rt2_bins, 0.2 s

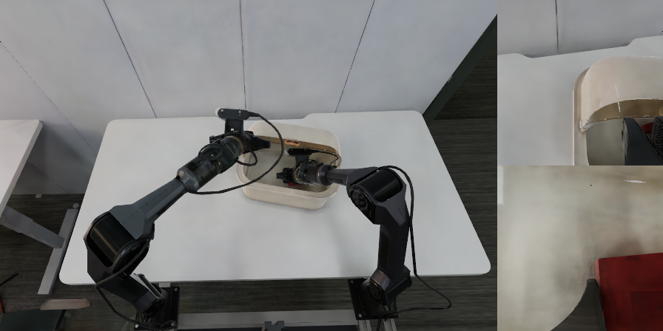R 410 -147 43, 47 0 -88, -3 -100 -1, 65. L 396 33 312, 73 -26 -63, -24 -96 12, 15. Camera -112 33 959, 53 0 -85, -4 -100 -2

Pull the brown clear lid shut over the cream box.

0 120 127 147 128 111 112 86 128 128 128 128 128 128 218
